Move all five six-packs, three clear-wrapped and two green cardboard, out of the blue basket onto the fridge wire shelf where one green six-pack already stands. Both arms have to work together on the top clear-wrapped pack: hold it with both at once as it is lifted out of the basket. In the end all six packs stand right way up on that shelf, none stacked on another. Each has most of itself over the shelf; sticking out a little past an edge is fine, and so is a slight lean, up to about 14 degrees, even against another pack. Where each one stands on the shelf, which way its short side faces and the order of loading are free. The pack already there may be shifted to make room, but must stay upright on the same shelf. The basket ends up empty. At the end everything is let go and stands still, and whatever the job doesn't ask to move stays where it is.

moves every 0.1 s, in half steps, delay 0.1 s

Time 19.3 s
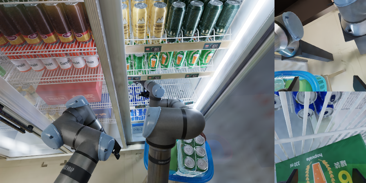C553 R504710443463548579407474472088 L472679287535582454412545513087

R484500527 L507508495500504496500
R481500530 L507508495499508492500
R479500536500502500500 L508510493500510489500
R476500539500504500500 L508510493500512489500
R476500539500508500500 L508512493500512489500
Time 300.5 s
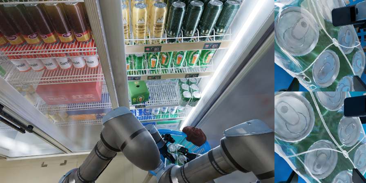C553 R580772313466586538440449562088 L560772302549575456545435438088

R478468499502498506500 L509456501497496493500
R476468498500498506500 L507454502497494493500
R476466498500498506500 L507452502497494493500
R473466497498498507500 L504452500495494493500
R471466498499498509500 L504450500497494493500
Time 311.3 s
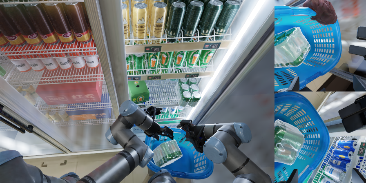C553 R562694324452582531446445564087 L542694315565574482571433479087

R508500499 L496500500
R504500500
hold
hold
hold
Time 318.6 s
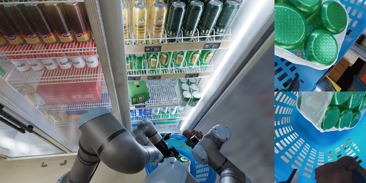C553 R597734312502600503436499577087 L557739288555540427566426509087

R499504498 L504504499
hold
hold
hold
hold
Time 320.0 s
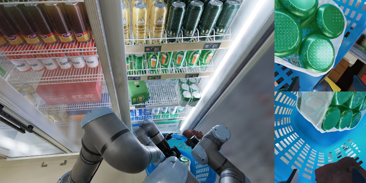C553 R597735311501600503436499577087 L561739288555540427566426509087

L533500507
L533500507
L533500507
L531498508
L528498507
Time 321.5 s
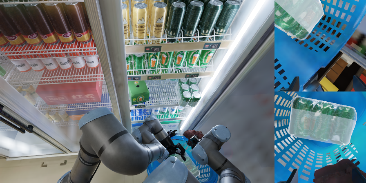C553 R597735311501600503436499577087 L565733291555540426566426509087

L493492503
L494496502
L496496501
L496498501
hold
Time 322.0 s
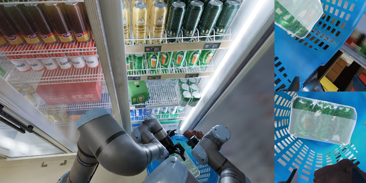C553 R597735311501600503436499577087 L564732291555540426566426509087

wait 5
R500510496498504501500 L497500503504502499500
R501522491499508503500 L491498505507506495500
R503526490499508503500 L489498506507506495500
R501536487497510503500 L486496507509508495500
R503540484497510503500 L485496510509508495500
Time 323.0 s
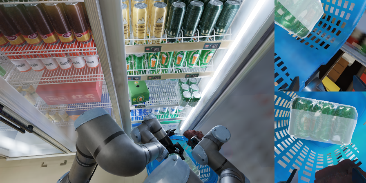C553 R597736311501600502438499578087 L563732292554541427566425506087

R503544484497512503500 L483496511511508494500
R502548482497512503500 L483496511511508494500
R502548482497514503500 L481494511512508493500
R502550482497512503500 L483496511511508494500
R503550484499512503500 L483496511511508494500
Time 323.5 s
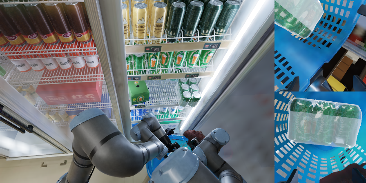C553 R598743309500600501443499582087 L560731293552543427564423499087

R503550484499512503500 L483498511511508494500
R503550484498510501500 L483498511511510494500
R503548486498510501500 L485498510511510494500
R501550487497510503500 L485498510511510494500
R501550487497508503500 L486498509511508494500
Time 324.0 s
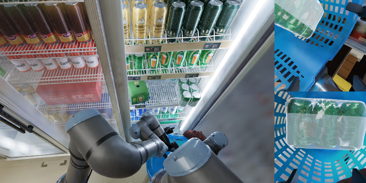C553 R599750307499600500447499585087 L557731294550546427561421492087

R501550487497508503500 L486498509511508494500
R501550487499508503500 L486500509511508494500
R502544489498506501500 L488500509509508495500
R501546491 L490500508509508495500
R500546494 L490500508509508495500
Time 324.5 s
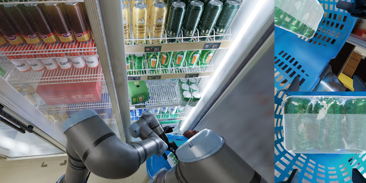C553 R599757305498600500451499587087 L555731296548548427558420486087

R500544494 L492500507507508495500
R498546494 L491500510509508495500
R498546494 L491500510509508497500
R497540497 L493500509507508497500
R497540497 L493502509507508497500
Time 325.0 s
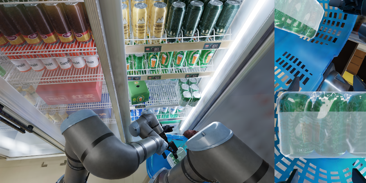C553 R599763305498600499452500588087 L554731297546550427556419480087

R497540497 L495502508507508495500
R497542497 L495502508507508495500
R494544496 L495502508507508495500
R494544496 L495500508507508495500
R494542496 L495500508507508495500
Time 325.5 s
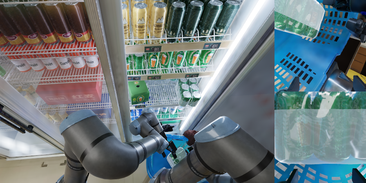C553 R599769305498600499452500588087 L552731298544552427553419475087

R494536496 L493500509507510495500
R492530495 L493502509509510495500
R489522493499502503500 L491502510511512494500
R485514493499504503500 L492502512511514494500
R478508493499508503500 L492502512512516493500
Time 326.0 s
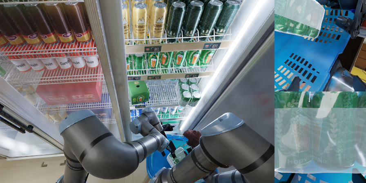C553 R598774304498600499452500588087 L551732299542554427550419469087

R474504493499514503500 L492500512512518493500
R467502491498518505500 L492500512512518493500
R460502491498520505500 L493500509512518493500
R456502491496522508500 L494500507512520493500
R452502492497524510500 L494500507512520491500
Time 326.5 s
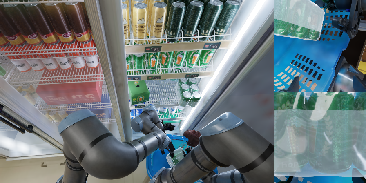C553 R595775303497600499458500591087 L550732301537557427544420460087

R450502493496526512500 L495500504512520491500
R449500495495526515500 L495500504512520491500
R450500497495526515500 L494498502511520494500
R450500497496528517500 L496498501511520494500
R449500495496532517500 L496498501509518495500
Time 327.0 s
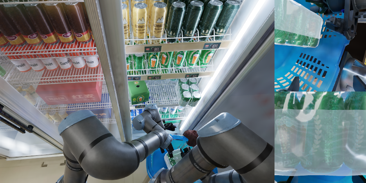C553 R588775302491600497470500596087 L548732301532560427536421451087

R450500493497534516500 L496498500509518495500
R450500491497538516500 L496500500509518495500
R451502488497540516500 L496500500507516495500
R462502491498532511500 L497500499505514496500
R465500492498530511500 L497500499505512496500
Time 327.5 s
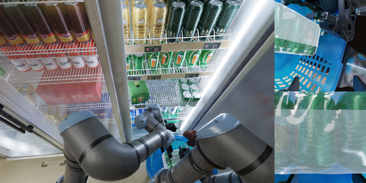C553 R582775302482598498488500599087 L547732301527563427529422444087

R465500492500528511500 L497500499506512498500
R467500493500524511500 L497500499506510498500
R467500493500522511500 L497500497504510499500
R469500497499518509500 L497500499504510499500
R471500496499516509500 L497500499504508499500
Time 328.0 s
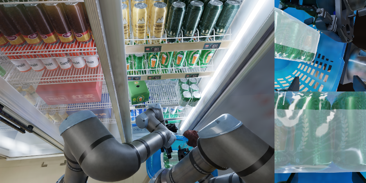C553 R577775301477597501502500600087 L547732301524564427525423441087

R473500497501512508500 L497500499504508499500
R476500498501512508500 L497502499503508497500
R476500498501510508500 L499502498503506497500
R478500498500508506500 L499502498501506497500
R478500499500508506500
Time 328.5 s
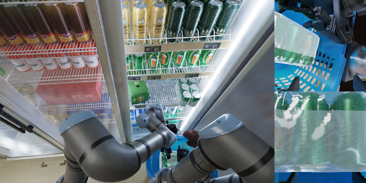C553 R574775301474597503508500600087 L546733301521565427522424439087

R480500499500508506500 L499502498502506499500
R482502498500506506500
R484502497500506504500
R486502497500504504500 L499502498
R486500497 L497502499502504499500
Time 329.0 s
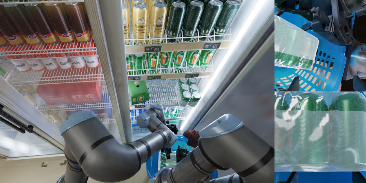C553 R572775301472596504512500599087 L546733301520566427520424438087

R487500499500504504500 L497504499
R487500499 L497504499502504499500
R487500499500504504500 L497504499
R487500499501504504500 L496504500502504499500
R487500499501504504500 L496504500500504500500
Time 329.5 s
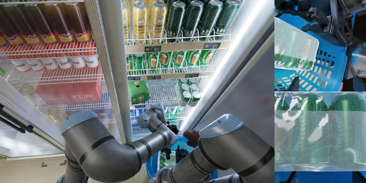C553 R570775301470595504514500599087 L545733301519566427519425436087

R489500498 L496504500
R490502497 L496504500501504502500
R491502499 L496504500503506501500
R493502498 L496506500503506501500
R493500498 L496506500502506499500
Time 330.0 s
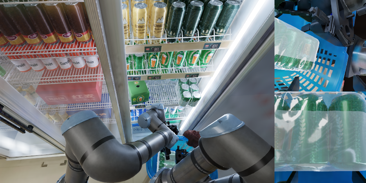C553 R569775301470595505515499599087 L545734301516567427517426435087

R493500498 L497504499
R495500498
R495500498
R495500498
R495500498
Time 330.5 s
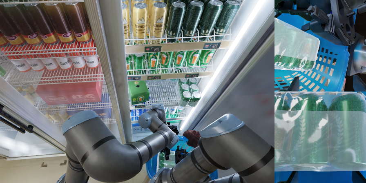C553 R569775301470595505515499599087 L544734301515567427515426435087

R495500498
R496500500
R496500500
R501498497 L498502501
R507496497 L497504499501502502500
R518490497 L493508498503504501500
R530486495 L491512499503506501500
R537484497502498499500 L490514497503508503500
R542480499503496497500 L490514495503508503500
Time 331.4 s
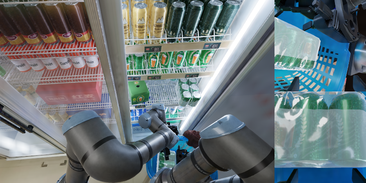C553 R570774300469595505515500599087 L544735300514568428515426434087

R543478501506492493500 L490516495503508503500
R544476505507490491500 L490516495503508503500
R544474505507488491500 L490516495503508503500
R538478505507488491500 L490514495503508503500
R537476508507486491500 L490516495503506503500
